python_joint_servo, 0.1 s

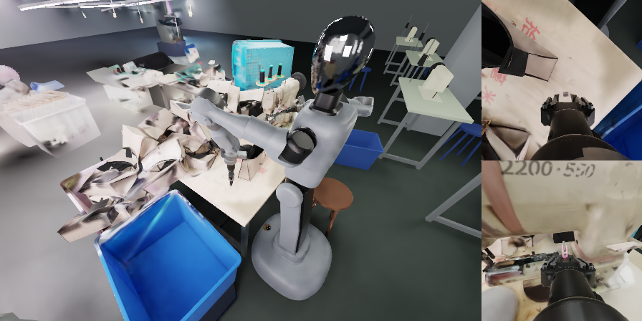R joints -115 23 61 90 73 -12 -1, 467 -666 153, 85 -18 -50, -21 -98 -1, 19. L joints 137 67 -57 -110 -27 15 31, 361 153 28, 1 0 -100, -64 76 -1, 39. Camera -168 753 928, 45 -59 -67, -79 -61 1
right.servo_j([-2.008, 0.401, 1.072, 1.579, 1.267, -0.202, -0.025])
right.gripper.move(0.019)
left.servo_j([2.390, 1.171, -0.992, -1.917, -0.463, 0.261, 0.543])
left.gripper.move(0.039)

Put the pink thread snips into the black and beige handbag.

right.gripper.move(0.000)
left.servo_j([2.406, 1.169, -0.989, -1.899, -0.463, 0.250, 0.546])
left.gripper.move(0.032)
